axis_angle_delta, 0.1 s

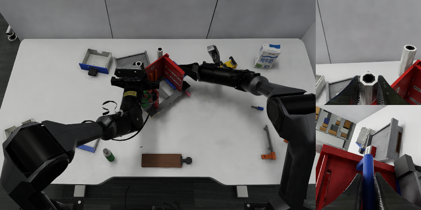R 474 -57 110, 36 90 -24, 33 -37 -87, 13. L 430 85 183, 96 -7 -26, -7 -100 0, 18. Camera -14 16 840, 43 1 -90, 2 -100 0

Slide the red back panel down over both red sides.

right position: 0.0 0.0 0.0; rotation: -0.27 -0.95 -0.16 0.1; gripper: 0.0
left position: -0.1 0.1 -0.8; rotation: 0.13 0.71 0.69 0.7; gripper: 0.0
